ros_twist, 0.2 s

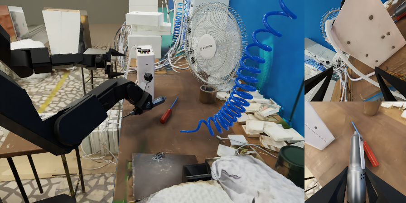R 570 42 67, 62 26 -74, 39 -92 0, 39. L 557 379 140, 95 -29 -11, -26 -56 -78, 99. Camera 277 -739 546, 33 81 -48, 93 -37 0

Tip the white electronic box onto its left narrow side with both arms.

right_twist: {linear: {x: 0.039, y: 0.017, z: -0.080}, angular: {x: 0.00, y: 0.01, z: 0.25}}
right_gripper: {position: 0.000}
left_twist: {linear: {x: 0.079, y: 0.109, z: -0.015}, angular: {x: 0.60, y: -0.24, z: -0.32}}
left_gripper: {position: 0.099}
